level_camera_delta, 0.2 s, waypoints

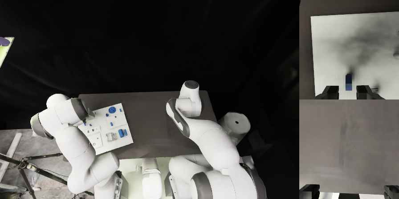R 213 897 522, 1 100 1, 100 -1 8, 78. L -514 1156 581, -1 100 0, 96 1 28, 21. Camera 1208, 1 82 57, 100 -1 0

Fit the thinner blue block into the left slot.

L502499500500499499502
